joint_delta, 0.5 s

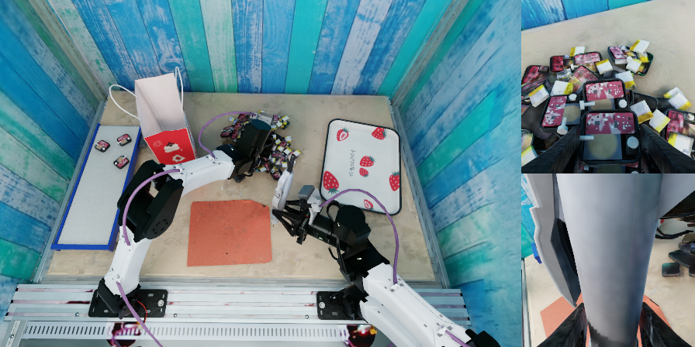R joints 26 48 11 25 -34 10, 214 -95 172, 48 86 -17, 81 -51 -28, 32. L joints -41 130 95 -1 -20 -11, 505 -49 85, 80 -24 -55, -30 -95 -3, 40. Camera -45 -38 839, 47 -1 -88, 1 -100 2

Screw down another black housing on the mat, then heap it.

R498483509520489496468 L502493504512504501513
